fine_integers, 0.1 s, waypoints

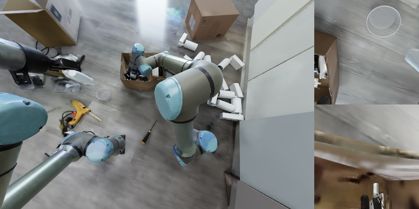R 531 193 59, -16 42 -90, 4 91 42, 5. L 372 367 423, 46 1 -89, -2 100 1, 88. Camera 76 6 771, 29 -6 -96, -7 -100 4
53094,19299,5921,-78,-29089,-6391,536,37240,36714,42269,-181,26582,154,8751

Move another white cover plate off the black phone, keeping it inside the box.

53021,19340,5576,-62,-29071,-6361,0,37240,36713,42271,-181,26581,154,8760
